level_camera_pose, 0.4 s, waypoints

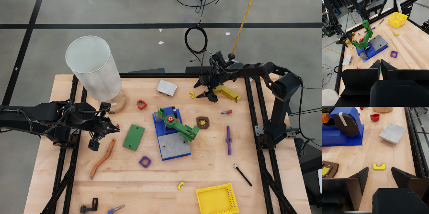R 173 1014 528, -68 72 -13, -18 0 98, 53. L -181 832 267, 76 65 -2, -26 29 -92, 0. Camera 1049, -1 92 40, 100 1 0
R543754382432572487482500598053 L455708317576565498474529408000

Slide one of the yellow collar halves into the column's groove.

R538759381431572487481499598053
